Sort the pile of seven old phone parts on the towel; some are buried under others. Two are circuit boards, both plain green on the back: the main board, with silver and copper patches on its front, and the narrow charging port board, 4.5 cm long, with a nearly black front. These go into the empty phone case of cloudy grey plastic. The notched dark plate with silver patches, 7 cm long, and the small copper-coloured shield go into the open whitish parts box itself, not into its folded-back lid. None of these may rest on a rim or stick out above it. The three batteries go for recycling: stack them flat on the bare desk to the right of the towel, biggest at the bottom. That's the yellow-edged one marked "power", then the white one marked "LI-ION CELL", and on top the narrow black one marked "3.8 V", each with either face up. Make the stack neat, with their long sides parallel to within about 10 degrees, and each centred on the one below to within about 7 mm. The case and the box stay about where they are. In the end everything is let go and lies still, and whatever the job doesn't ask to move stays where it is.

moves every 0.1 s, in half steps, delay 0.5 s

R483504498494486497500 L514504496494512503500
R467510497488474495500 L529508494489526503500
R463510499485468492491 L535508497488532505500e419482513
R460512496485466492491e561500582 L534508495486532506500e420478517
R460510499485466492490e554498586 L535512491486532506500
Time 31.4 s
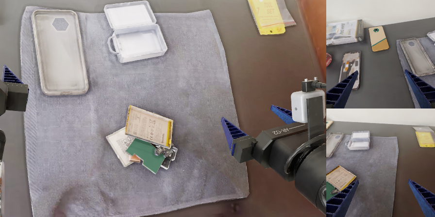C561 R592656321473560575594500534104e629611207 L478655325494559581600503505103e491619205

R462514498484468491494 L536510492488532505500
R462510501485468492492 L535512491486532506500
R462512498485466492494 L535510494486532506500
R465512500485466492492 L535510494486532506500
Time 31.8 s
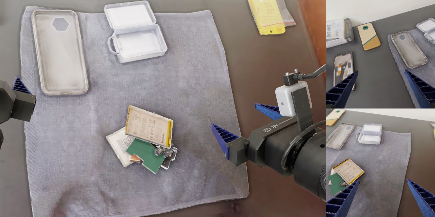C561 R585658320462567564586501551098e635612217 L484656324507565576599505487103e482617207

R463512499485468492495 L534510495486532506500
R465512500487468491492 L535510494486532506500
R463514499485466492494 L534508493488530505500
R465514500485468492500 L534510493486530504500
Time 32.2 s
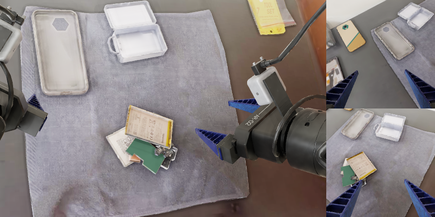C561 R576660319452575544571505570087e642612235 L492658321521573565593507463103e472614213

R467514500485468492500 L532510494486532506500
R480506501491482495500 L518506498493518505500
R479506500493486496500 L515504498493516502500
R471508493490480496500 L519508493489520503500
